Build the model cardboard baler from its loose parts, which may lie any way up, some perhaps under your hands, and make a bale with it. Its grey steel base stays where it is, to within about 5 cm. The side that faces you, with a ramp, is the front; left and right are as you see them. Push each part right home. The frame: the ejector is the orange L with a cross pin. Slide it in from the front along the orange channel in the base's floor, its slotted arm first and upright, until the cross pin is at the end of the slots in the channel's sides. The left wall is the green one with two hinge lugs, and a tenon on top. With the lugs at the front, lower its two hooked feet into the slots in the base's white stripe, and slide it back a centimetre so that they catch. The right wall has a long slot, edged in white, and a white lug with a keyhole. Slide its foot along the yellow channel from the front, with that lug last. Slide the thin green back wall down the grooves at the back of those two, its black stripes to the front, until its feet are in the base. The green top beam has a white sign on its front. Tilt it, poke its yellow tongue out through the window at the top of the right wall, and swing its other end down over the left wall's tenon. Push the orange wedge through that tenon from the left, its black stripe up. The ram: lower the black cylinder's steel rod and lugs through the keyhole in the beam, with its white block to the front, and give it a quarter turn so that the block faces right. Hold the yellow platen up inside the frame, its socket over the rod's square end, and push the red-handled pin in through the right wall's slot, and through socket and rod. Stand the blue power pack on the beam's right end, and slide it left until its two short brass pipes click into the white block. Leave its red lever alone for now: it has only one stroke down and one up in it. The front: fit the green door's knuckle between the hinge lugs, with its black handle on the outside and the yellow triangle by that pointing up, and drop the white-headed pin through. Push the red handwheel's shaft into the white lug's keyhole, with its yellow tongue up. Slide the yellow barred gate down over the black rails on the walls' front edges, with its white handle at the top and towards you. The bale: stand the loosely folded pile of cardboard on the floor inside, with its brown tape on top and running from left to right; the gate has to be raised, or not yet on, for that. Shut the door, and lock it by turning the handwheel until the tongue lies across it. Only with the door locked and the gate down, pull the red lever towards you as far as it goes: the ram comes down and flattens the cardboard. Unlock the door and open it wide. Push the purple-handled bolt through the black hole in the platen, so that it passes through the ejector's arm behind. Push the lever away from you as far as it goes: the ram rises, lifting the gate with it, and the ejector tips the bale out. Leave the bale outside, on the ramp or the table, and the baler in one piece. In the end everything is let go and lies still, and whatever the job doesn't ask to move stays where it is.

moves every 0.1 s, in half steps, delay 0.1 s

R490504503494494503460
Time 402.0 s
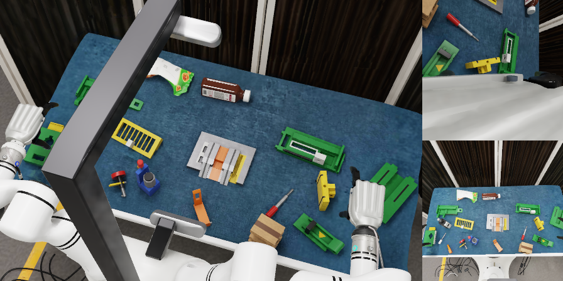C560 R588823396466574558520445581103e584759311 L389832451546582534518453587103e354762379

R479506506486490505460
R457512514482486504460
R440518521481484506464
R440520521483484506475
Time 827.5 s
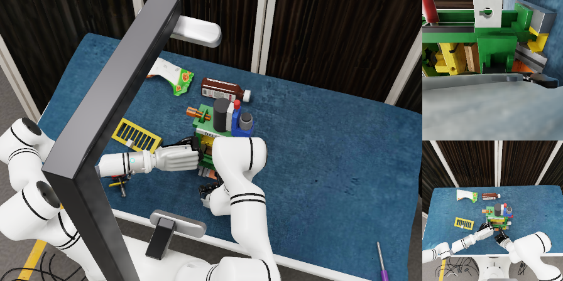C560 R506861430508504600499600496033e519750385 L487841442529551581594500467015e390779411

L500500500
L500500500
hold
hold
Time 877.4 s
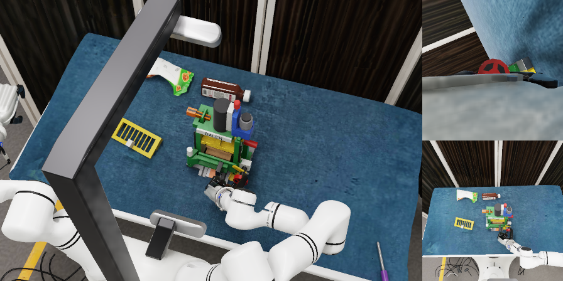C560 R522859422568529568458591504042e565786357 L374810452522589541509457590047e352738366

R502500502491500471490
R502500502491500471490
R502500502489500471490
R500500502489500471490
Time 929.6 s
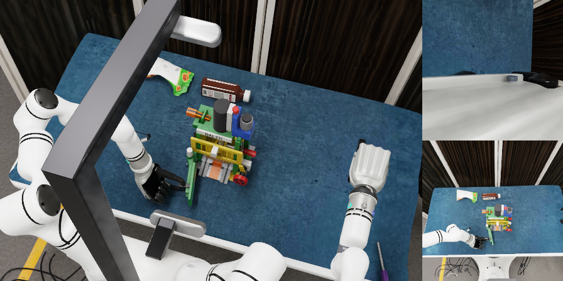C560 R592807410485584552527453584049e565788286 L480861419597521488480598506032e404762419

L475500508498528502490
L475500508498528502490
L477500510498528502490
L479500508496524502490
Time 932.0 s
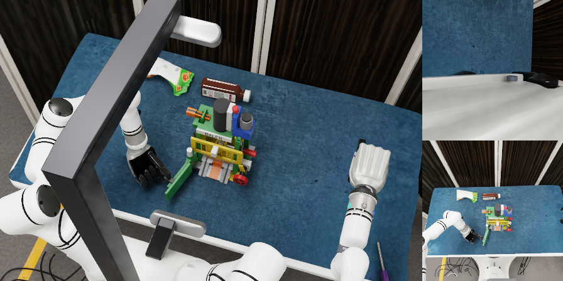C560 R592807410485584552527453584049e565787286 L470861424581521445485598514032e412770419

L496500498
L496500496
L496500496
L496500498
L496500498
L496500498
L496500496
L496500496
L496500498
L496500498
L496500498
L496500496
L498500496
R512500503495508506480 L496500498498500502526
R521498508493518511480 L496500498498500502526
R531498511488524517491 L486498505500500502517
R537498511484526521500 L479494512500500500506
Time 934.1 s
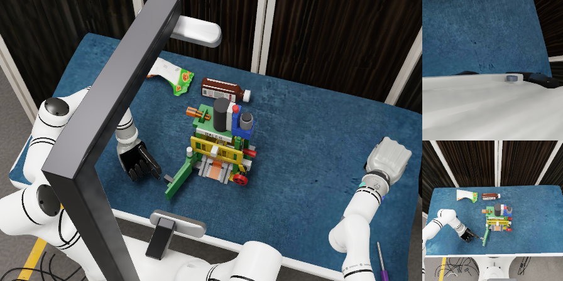C560 R604807412481588544558474577033e579770299 L462860429581522445484597516047e409768419

R546506502482532516500e526438569 L446484517535514511500
R544506500483532514500e518444570 L440484515537516511500
R543508494481532510500 L436480516537516511500
R539512494483534508500 L434480520537518513500
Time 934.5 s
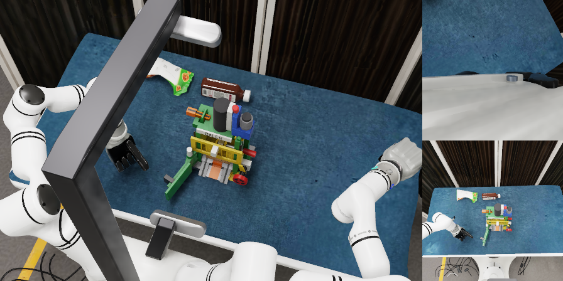C560 R614809411480591537577490563033e584760313 L452857432574541447479590539047e398755418

R533518489484534505500 L431478526537516513500e459444484
R528522484484534503500 L431478528535516513500e462454480
R513518489490522503500 L456484518521512508500
R509520487492520499500 L456484520519512508500
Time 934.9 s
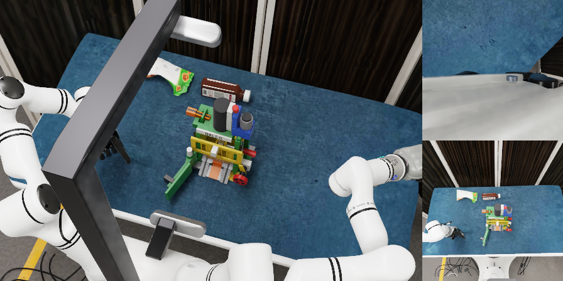C560 R621813408486594531589499545033e585758326 L440853437565559452477576561047e390744416

R510528477490526495500 L445482527525512510500
R508528479490522495500 L445484527523510510500
R500532474493520491500 L447482525521510508500
R497538464495524486500 L443478529525512510500
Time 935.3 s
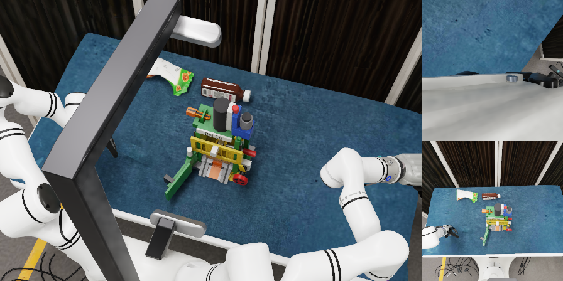C560 R623817404493596528595498530033e584761333 L431850441558569457478564574047e386739413

R492542461493520487500 L441480529523510510500
R488542461497516486500 L445480525521510510500
R486544453502516482500 L443478529523508510500
R481552444500516482500 L441476531525510510500
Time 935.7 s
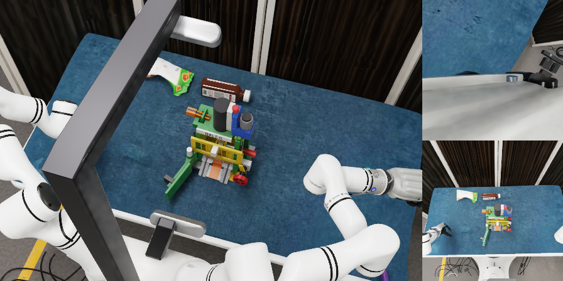C560 R622824396508596528598488515033e582769337 L421846447551579465481550584047e380736408

R481552440501512484500 L441474529523510508500
R481550440505508484500 L443472525523508508500
R482550436507508487500 L445470525523508508500
R486536457503506490500 L462478519515506507500
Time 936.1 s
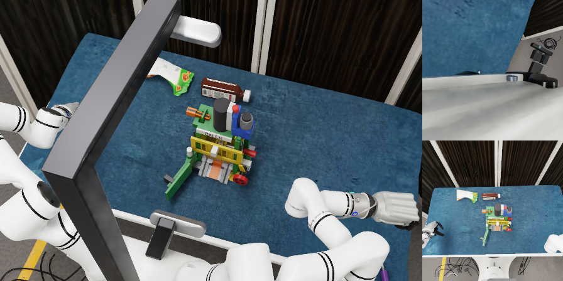C560 R619834385521593531597476506033e579780335 L410841452544586475485535593047e373734402

R488534457507504495500 L462476517518504506500
R491538449513502493500 L458470516522508506500
R488548429511502495500 L444466517523508510500
R488534451506502497500 L461476514517504508500
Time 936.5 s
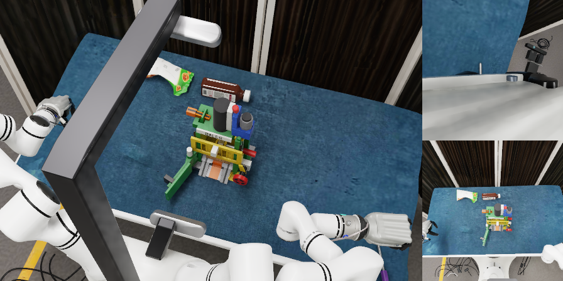C560 R617841376527589537595470502033e577787329 L402837455539591484489522597047e367734396

R494532451508500501500 L463474511518504506500
R497536447516496503500 L459468510522506506500
R499546428514498505500 L449462509523506508500
R501530450508498503500 L463472507518504506500
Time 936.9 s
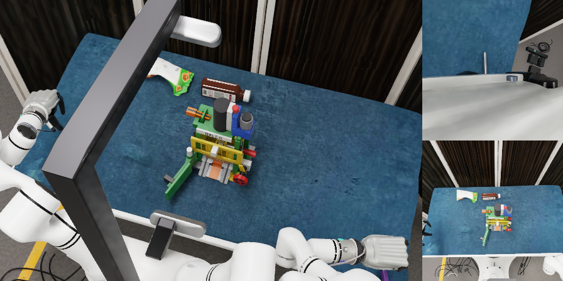C560 R615848366526585545596471499033e576790318 L395831457535593495492508599047e362734389

R502528452509496507500 L463470505518504506500
R507532446517494512500 L462462502524506506500
R511540425515496515500 L452456502527506509500
R516540431514494519500 L448452493529506509500
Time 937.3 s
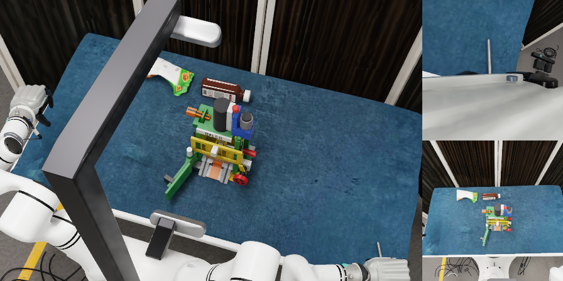C560 R616854356520581555597477499033e575787304 L388825457532595507497494600047e357734380

R519536442512492521500 L451450489531506509500
R517528451506494519500 L459460492525504508500
R513522469505496514500 L469468491521504508500e491504469
R510518483505498512500 L475468492521504508500
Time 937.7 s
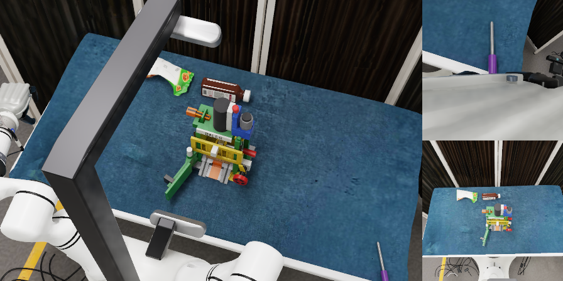C560 R619861346506577563600490502033e574778293 L380817455528593523502476597047e354735370

R509516485505498512500 L477476490518502506500
R509514487503500510500 L481480492514502503500
R507508491 L486486497510500503500
R504506500502500502500 L488490497510500505500
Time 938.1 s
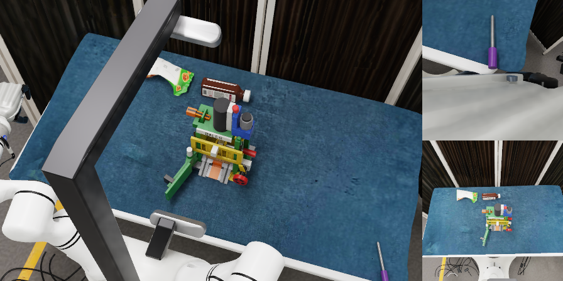C560 R620864344500576565600498502033e574775291 L377812453526591532505466594047e352736365

R504510504 L492492497510502503500
R501512508 L490492497510502503500
R499512512502500502500 L490490497510500503500
R499512512 L492490495510500503500
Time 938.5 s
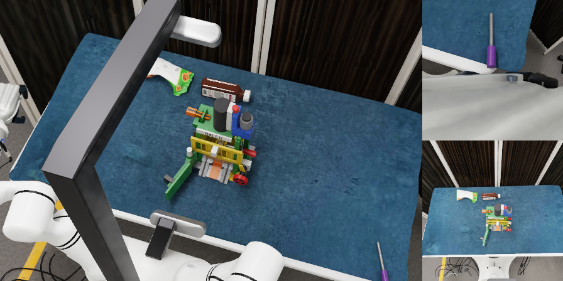C560 R621866345499575566600499502033e574776291 L376811453525590537508460591047e352738363

R501508508 L494494497506500503500
R499504506 L494496499
L496496502
L496496502
